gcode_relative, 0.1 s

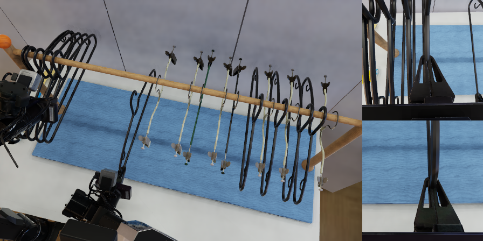R 241 69 85, 92 0 -40, 0 -100 0, 4. L 339 264 291, 76 0 -65, 0 -100 0, 4. Camera 51 -167 982, 41 10 -91, 24 -97 0

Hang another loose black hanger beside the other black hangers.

T1 G91 G1 X0.0 Y0.0 Z0.0 A0.0 B0.0 C0.0 S0.0
T2 G91 G1 X0.2 Y0.1 Z0.5 A0.0 B0.0 C0.0 S0.0
